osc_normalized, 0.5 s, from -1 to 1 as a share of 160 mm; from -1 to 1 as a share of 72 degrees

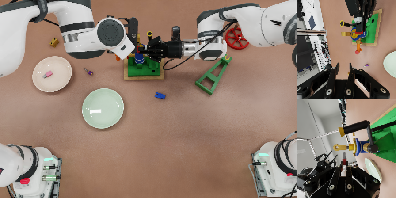R 449 49 195, 3 100 -4, -29 -3 -96, 15. L 482 172 262, 55 17 -82, -84 6 -55, 39. Camera -66 13 1039, 33 1 -94, -2 -100 -2

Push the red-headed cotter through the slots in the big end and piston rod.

[0.034, -0.004, -0.012, 0.000, 0.000, 0.000, 1.00, 0.000, 0.000, 0.000, 0.000, 0.000, 0.000, 0.12]
